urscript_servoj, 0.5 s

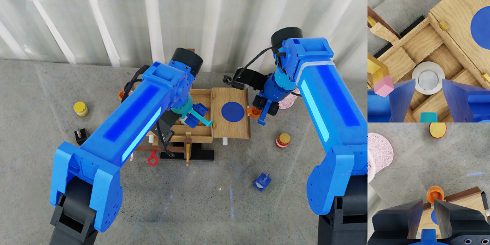R joints 4 144 129 -68 -8 -61, 513 -199 129, 11 12 -99, -90 43 -5, 17. L joints -25 148 128 -52 4 -165, 508 -12 100, 23 -21 -95, -66 -75 1, 39. Camera 145 4 802, 42 0 -91, 1 -100 1
servoj([0.0736, 2.5052, 2.2495, -1.1808, -0.1376, -1.0695]) # right
rq_move(204) # right
servoj([-0.4339, 2.5840, 2.2333, -0.9128, 0.0783, -2.8714]) # left
rq_move(137) # left

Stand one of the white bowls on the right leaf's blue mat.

rq_move(202) # right
servoj([-0.4335, 2.5843, 2.2398, -0.9106, 0.0861, -2.8714]) # left
rq_move(168) # left
